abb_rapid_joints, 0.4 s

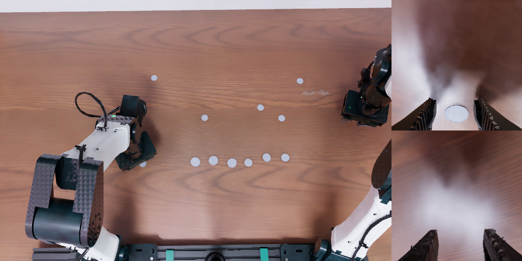R joints -18 118 86 -60 0 0, 358 -370 55, -2 0 -100, -31 -95 0, 38. L joints -9 100 49 -40 1 -36, 263 217 13, -1 1 -100, 47 -88 -2, 26. Camera 30 25 906, 33 4 -94, 0 -100 -4
T_ROB_R: MoveAbsJ [-17.6,117.5,86.2,-60.0,0.3,0.1], vmax, fine, tool0;
T_ROB_R: g_MoveTo 38.0;
T_ROB_L: MoveAbsJ [-8.7,100.1,49.1,-39.5,0.6,-35.9], vmax, fine, tool0;
T_ROB_L: g_MoveTo 25.9;

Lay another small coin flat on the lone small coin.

T_ROB_R: g_MoveTo 38.5;
T_ROB_L: MoveAbsJ [-8.0,101.8,62.8,-47.8,0.4,-30.4], vmax, fine, tool0;
T_ROB_L: g_MoveTo 33.9;
